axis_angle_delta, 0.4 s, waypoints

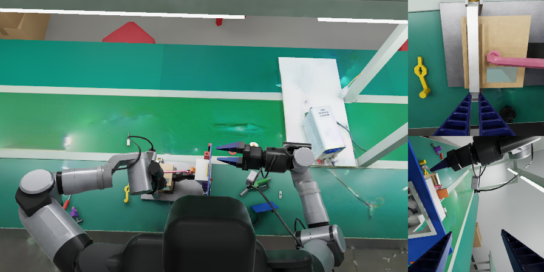R 394 -69 265, 4 99 -11, 20 10 98, 69. L 309 180 116, 15 -1 -99, -4 -100 0, 12. Camera 30 -11 1227, 41 0 -91, 3 -100 1

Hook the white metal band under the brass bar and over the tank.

right gripper: 7.0
left position: -0.4 -0.1 -0.8; rotation: -0.04 -1.00 -0.02 3.2; gripper: 0.0
